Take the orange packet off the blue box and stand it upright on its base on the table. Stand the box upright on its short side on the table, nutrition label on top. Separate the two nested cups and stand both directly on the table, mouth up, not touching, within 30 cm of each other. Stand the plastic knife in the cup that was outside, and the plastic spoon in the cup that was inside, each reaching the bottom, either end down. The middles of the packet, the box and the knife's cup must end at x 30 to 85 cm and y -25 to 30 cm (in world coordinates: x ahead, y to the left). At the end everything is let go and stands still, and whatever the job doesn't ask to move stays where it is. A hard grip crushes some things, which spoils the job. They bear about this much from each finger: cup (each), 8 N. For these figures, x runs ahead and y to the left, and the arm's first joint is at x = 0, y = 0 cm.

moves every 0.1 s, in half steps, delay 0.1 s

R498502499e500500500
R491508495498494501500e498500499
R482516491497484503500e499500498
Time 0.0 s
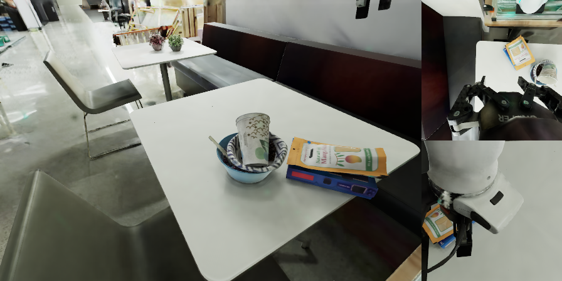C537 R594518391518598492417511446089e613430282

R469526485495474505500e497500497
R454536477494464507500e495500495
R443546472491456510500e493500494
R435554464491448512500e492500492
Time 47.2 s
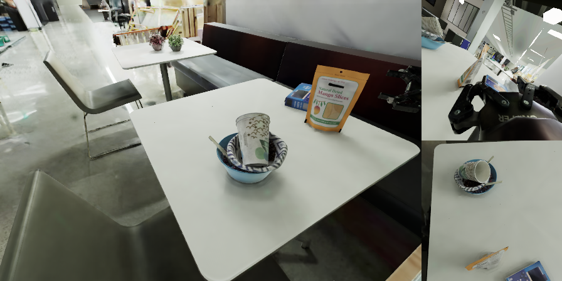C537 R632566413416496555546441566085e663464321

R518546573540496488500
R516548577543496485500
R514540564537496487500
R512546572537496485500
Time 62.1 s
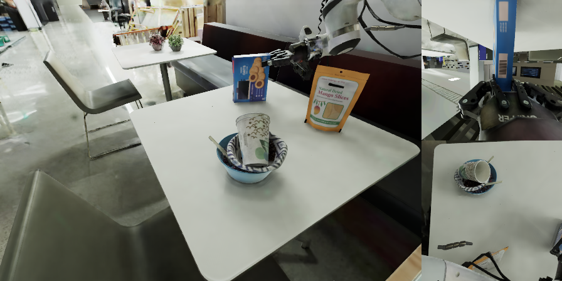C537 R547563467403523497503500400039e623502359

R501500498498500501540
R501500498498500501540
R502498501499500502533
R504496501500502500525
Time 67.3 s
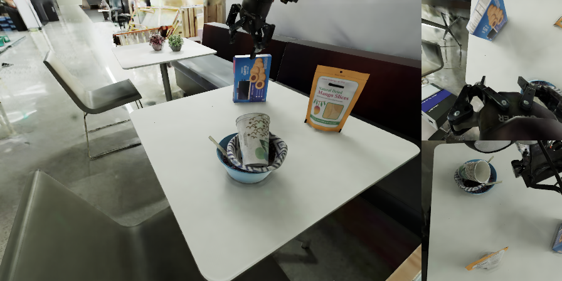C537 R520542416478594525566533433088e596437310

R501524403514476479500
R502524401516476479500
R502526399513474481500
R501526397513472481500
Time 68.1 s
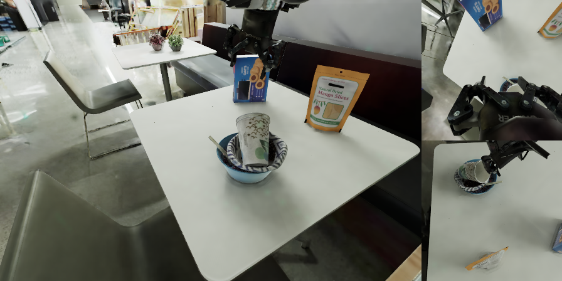C537 R522550392492595530585522453088e597433297

R492520421509478490500
R493518419509476490500
R496520416509474490500
R496524406510472486500
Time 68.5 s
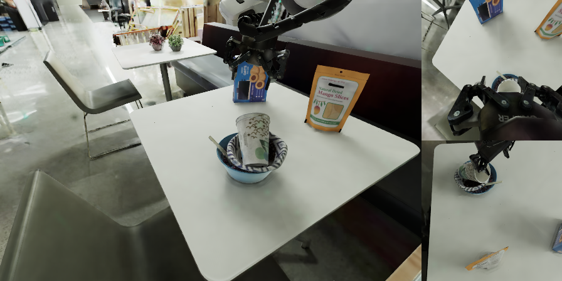C537 R524554380496595532592516465088e598432291

R494518422508478492500
R493518419508476492500
R495520418509474490500
R495524412509472490500
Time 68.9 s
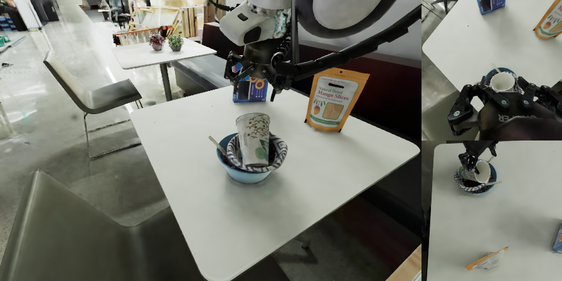C537 R524558371499594533596510474088e599431288

R494520424506476491500
R492516430506478493500
R491512440507480496500
R492510446507482496500
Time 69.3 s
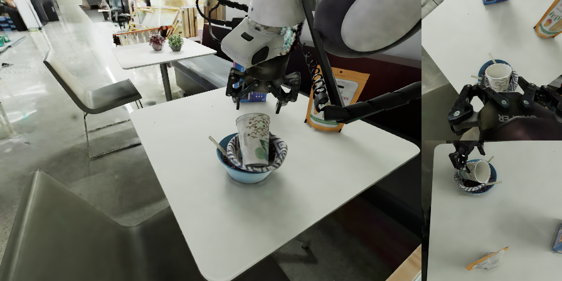C537 R525561361501594534599504484088e600430284

R491510450507484498500
R489508456505486497500
R488506461504486499500
R487504465504488499500
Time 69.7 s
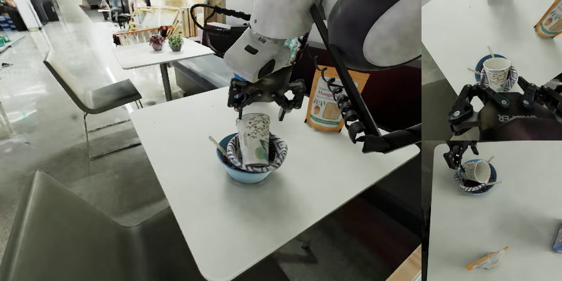C537 R526564354502594535600501491088e600430282

R488502468504488499500
R487502470506488500500
R487502470506488500500
R488500474506490502500
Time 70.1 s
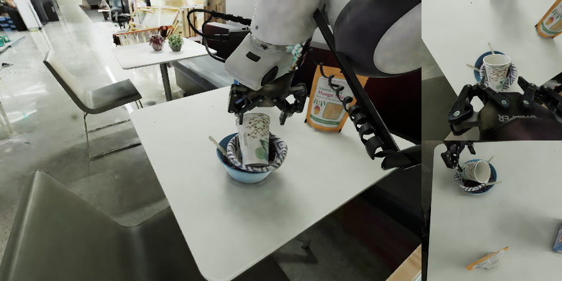C537 R526565352503593535600499495088e600430281

R487498478503492503500
R486496482503494503500
R485496486503494503500
R483496485503494503500
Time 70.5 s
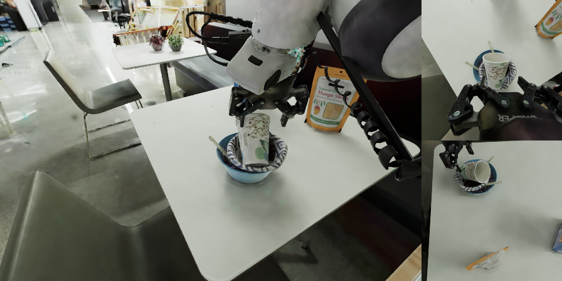C537 R527565351503593536600498495088e600430280

R483498485503496503500
R487498488503496503500
R492498492
R497498497
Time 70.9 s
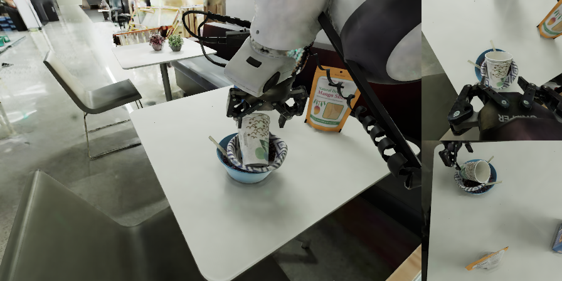C537 R525565349501593537600499498088e600430280

hold
hold
hold
hold
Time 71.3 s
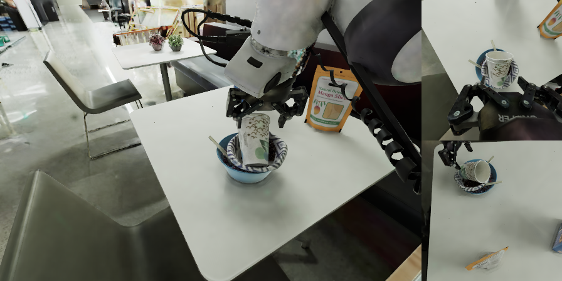C537 R525564349501593537600500498088e600430279

hold
R496516515504502501500
R494530531508504500500
R494550538506504500500
R491562535
R484558529
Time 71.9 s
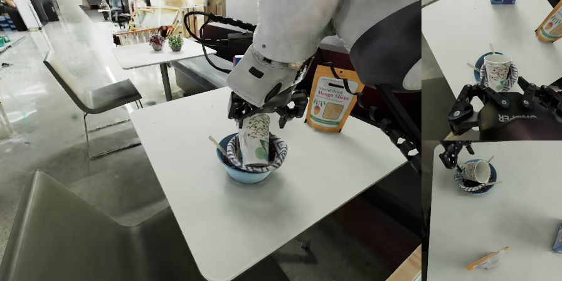C537 R526568352502590543600499497088e599431283

R480554528493502502500
R479546525
R481540524
R484532522
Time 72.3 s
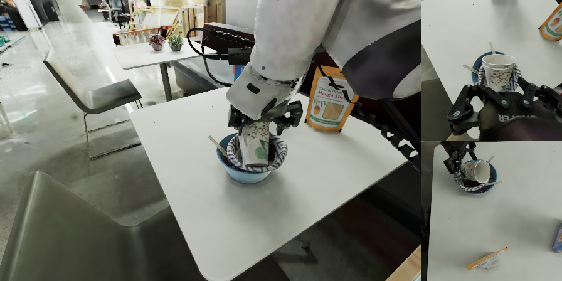C537 R526574354502591542600500496088e595432291

R484528521
R486526521
R487528524
R489528524
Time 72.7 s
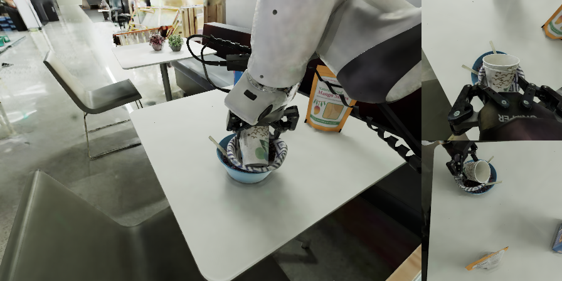C537 R525577355502591542600500496088e594433295

R490526522
R490520520
R489514518
R490510516
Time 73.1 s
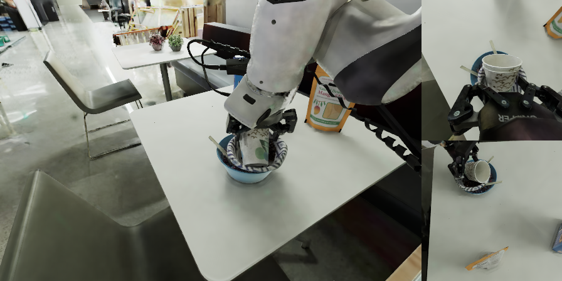C537 R525579356502591541600500496088e593434298

R491508516
R492508514498500499492
R494510513498500499492
R495508509498500499494
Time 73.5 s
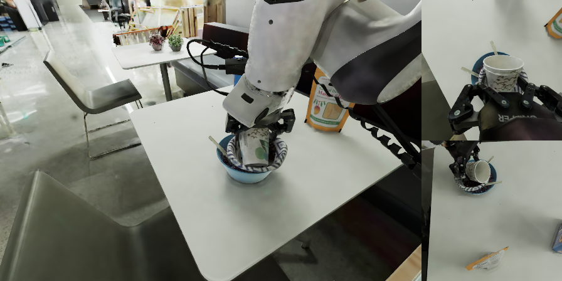C537 R524579357501591541600500496083e593434299

R498506506
hold
hold
hold
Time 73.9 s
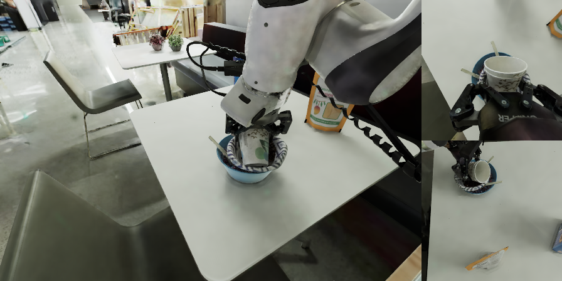C537 R524581358501592540600500495080e592435302

R502496499
R502496499
R502496499
R502496499
R502496499
R502496499
R502496499
R502496499
R502496499
R502496499
R502498499
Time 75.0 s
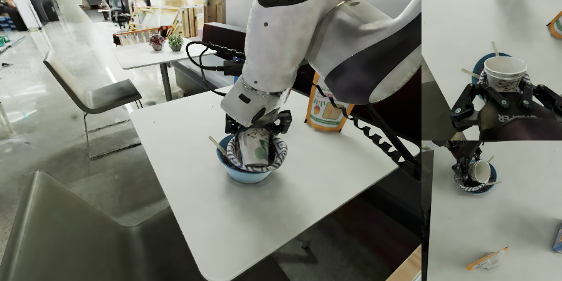C537 R524580358501592540600500496080e592435301

R503500497
R503500497
R503502497
R503500497
hold
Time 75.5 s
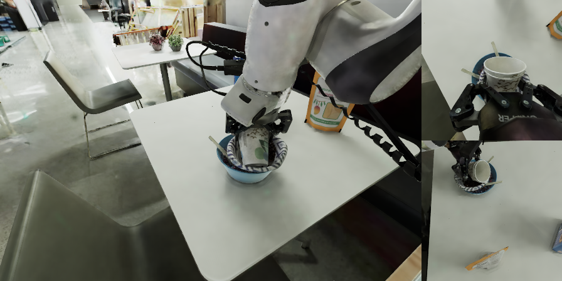C537 R524580358501591540600500496080e592435301

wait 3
R500504508
R500506516
R500500525
R499494533
R499484543510500501500
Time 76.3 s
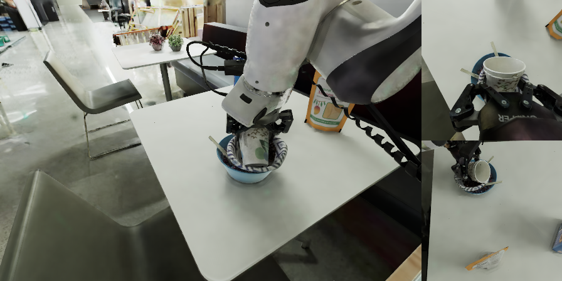C537 R524580359502591541600500496080e592435301

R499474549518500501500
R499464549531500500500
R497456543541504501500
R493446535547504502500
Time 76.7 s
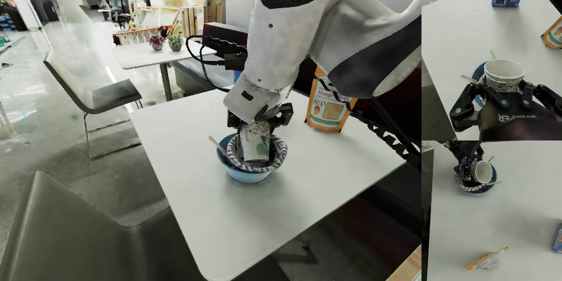C537 R526576365503586551600498498080e593434299

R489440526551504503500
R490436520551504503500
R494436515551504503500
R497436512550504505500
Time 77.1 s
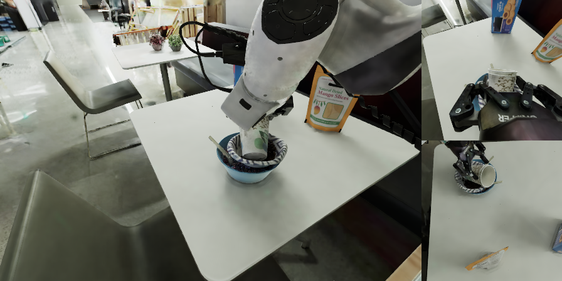C537 R525567369505570572600497496080e593433294

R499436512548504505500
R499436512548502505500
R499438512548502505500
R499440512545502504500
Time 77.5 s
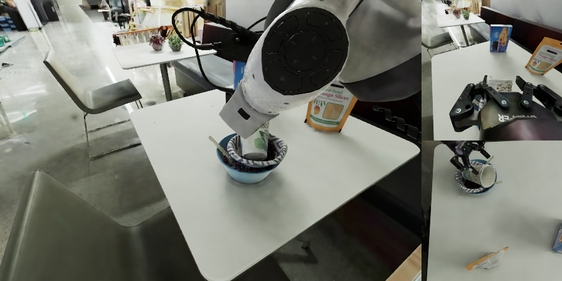C537 R525556371506549587600497494080e592433290

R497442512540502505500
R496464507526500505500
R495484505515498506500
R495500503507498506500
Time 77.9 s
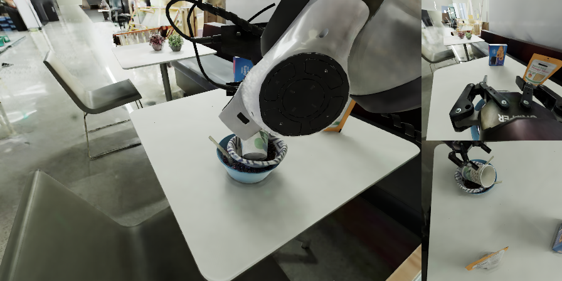C537 R525548372508533594600497493080e592432288

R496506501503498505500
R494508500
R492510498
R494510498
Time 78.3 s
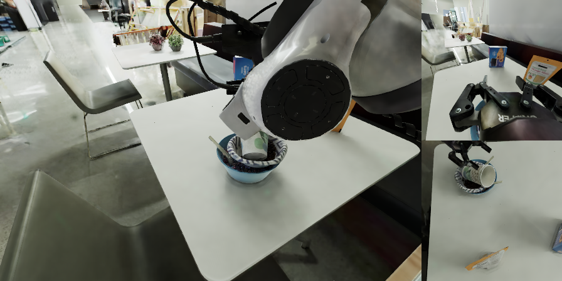C537 R525548373507532594600498493080e592432288

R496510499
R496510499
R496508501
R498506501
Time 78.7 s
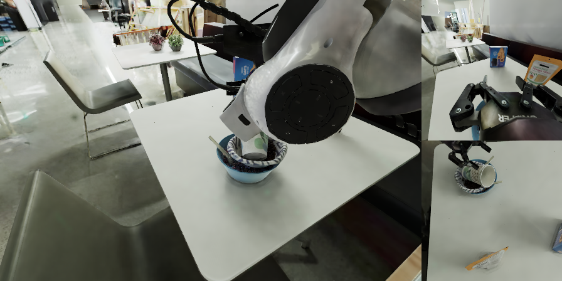C537 R525548372506532595600500494080e591433288

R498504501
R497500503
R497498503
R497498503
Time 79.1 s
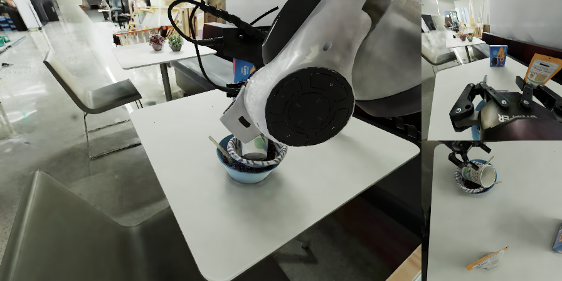C537 R525549372506532594600500494080e591433289

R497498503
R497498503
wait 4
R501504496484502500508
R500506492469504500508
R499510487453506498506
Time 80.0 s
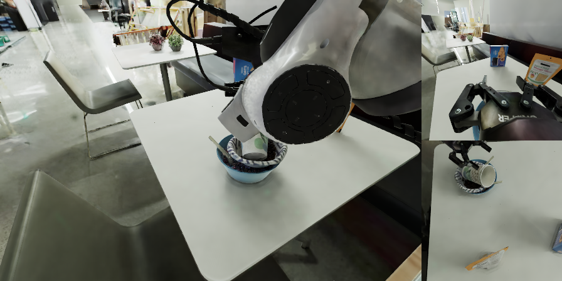C537 R524550372506537593600500493089e592433289

R500502485447506498500
R501500482446504502500
R500500477445502504500
R501506473447500504500
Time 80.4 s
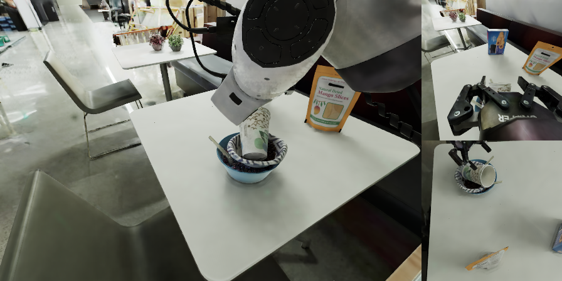C537 R524553370511560579599497489088e595432286

R500510471447500506500
R498516468446500508500
R498520468447498511500
R496520470449498511500
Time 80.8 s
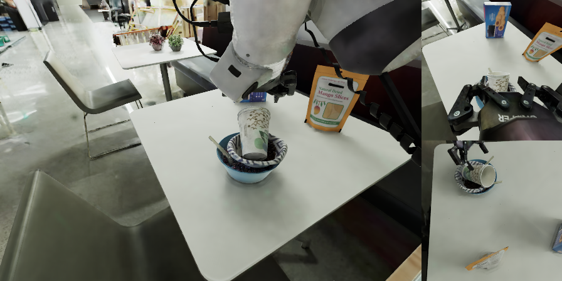C537 R525557365512579560599495487088e598431285

R497518474455496513500
R496516476463496513500
R496514478470494511500
R496514478477494510500
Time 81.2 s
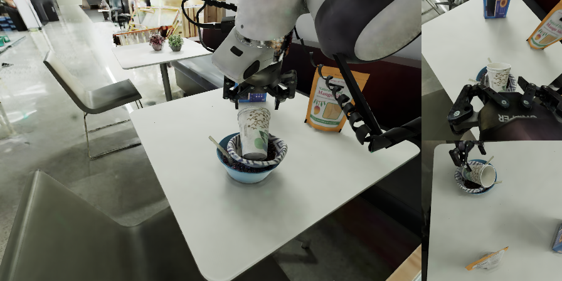C537 R525560363509589544599496487088e598431286

R496514478478496511500
R496514478478496511500
R496514478479496509500
R495510482483496510500
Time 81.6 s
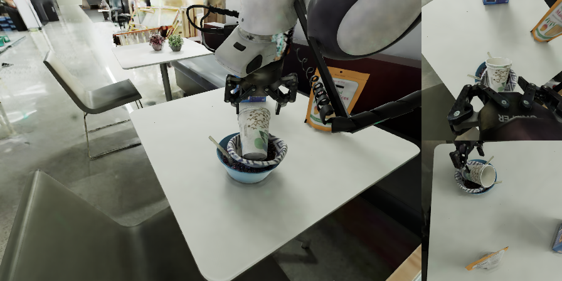C537 R526563360507594533599497487088e598431287

R493504488489496509500
R492500492494496509500
R493496494496496507500
R493494494498496506500
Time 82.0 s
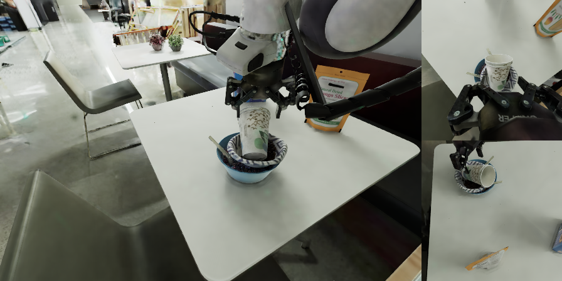C537 R525565359506596528599497487088e598431288

R495494495498496506500
R499494496
R503494497
R504494499
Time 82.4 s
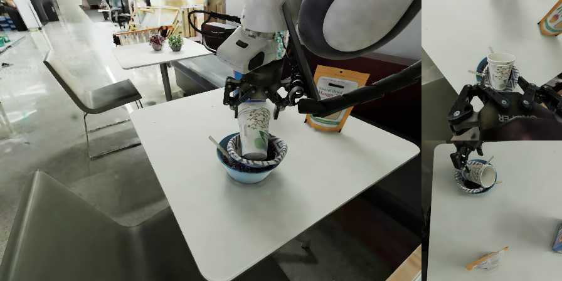C537 R524565359503596527599500489088e598431288

R504494499
R502496499
hold
hold
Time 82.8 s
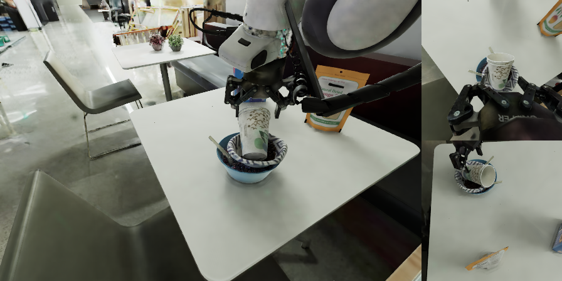C537 R525564359503596528599500489088e599431287

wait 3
R500522508
R500544515
R501564521
R501574527
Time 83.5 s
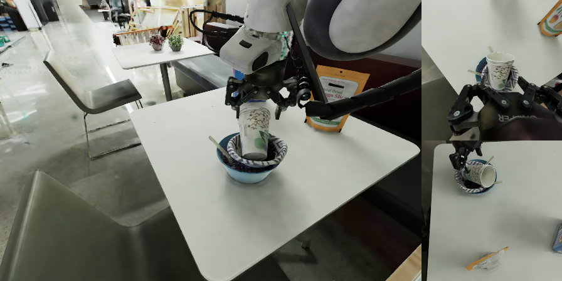C537 R525565359503596528600500490088e598431288

R500566525
R496558524
R489546524
R487538525
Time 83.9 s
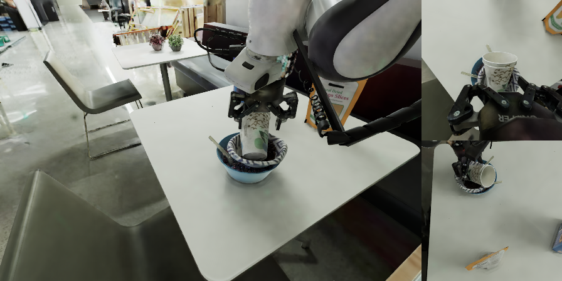C537 R527575360503596527600499491088e595433295

R487532525
R487530525
R487530524
R487530524
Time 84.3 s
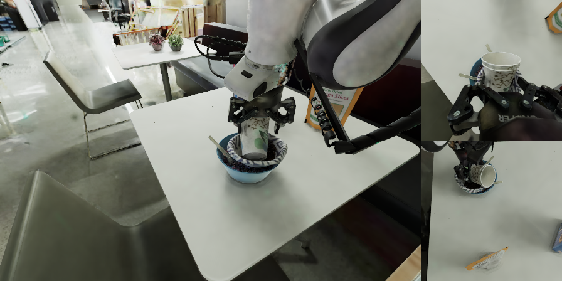C537 R527578361503596527600499491088e593434299

R487530524
R488526522
R488520520
R487516517
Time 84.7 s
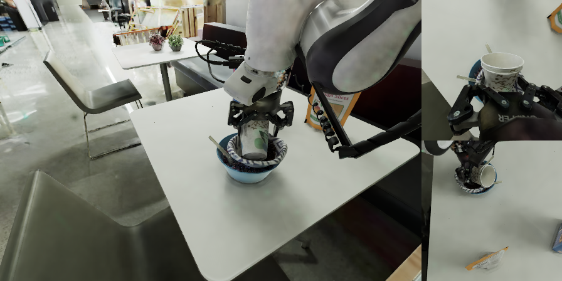C537 R527580362503596527600499491088e592435301

R487512517
R488510515
R490510514502502501492
R494508509502502501492
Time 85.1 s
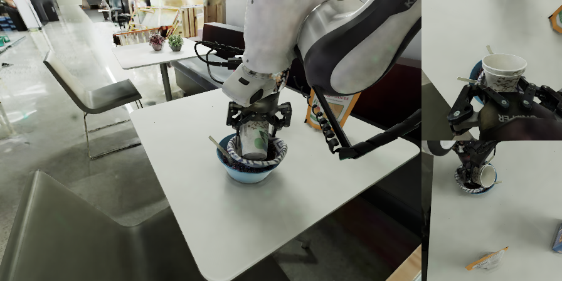C537 R526581363503596528599499490087e591436303

R497504505502502501494
hold
hold
R501496498
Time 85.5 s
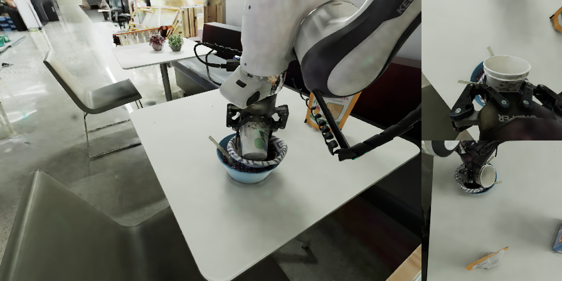C537 R525582364503596528599500489080e590437304

R501496496
R503496497
R503496497
R503496497
R503496497
R503496497
R503496497
R503496497
R503498497
R503498497
R505500497
R503500497
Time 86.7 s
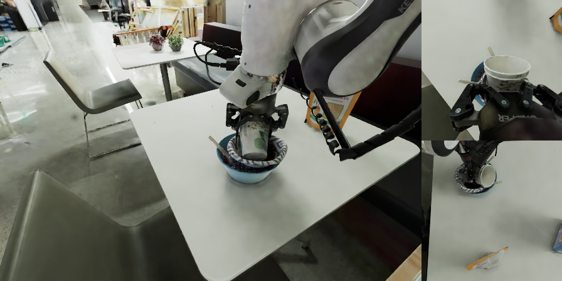C537 R525582364503596529599500489080e590436304

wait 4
R502504509
R502508517
R503504526
R502500532
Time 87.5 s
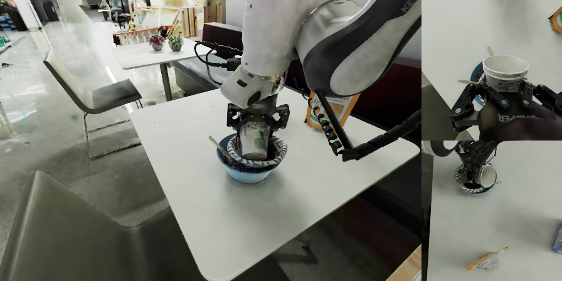C537 R526582364503596529599500489080e591436304

R500498531
R498490539509498498500
R498482545519496497500
R498486539519498497500
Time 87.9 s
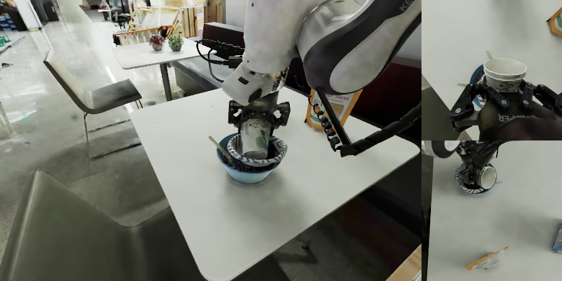C537 R527581367503595531599500489080e591436304

R497490528513500497500
R493494517507500498500
R494496515
R494496515
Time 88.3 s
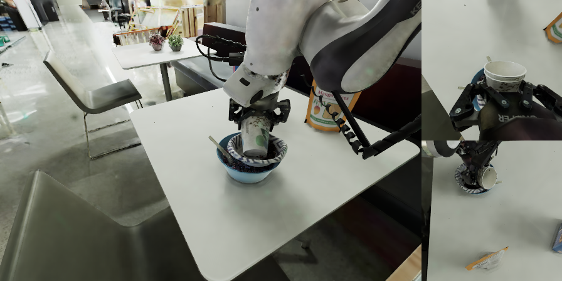C537 R527580370503593536599501490080e591436304

R496498515
R496498514
R498502508
R499504504
